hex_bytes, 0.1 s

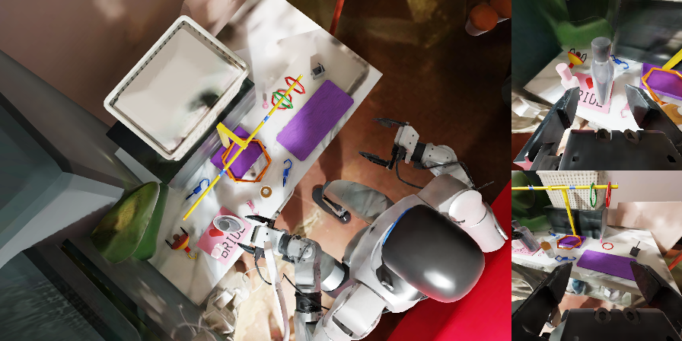R 283 1014 222, -88 28 38, 40 3 92, 82. L -24 1071 -8, -85 46 27, 30 1 95, 62. Camera 1170, 0 99 14, 100 0 0

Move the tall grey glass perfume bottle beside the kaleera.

80080080080080080000080080080080080080042B
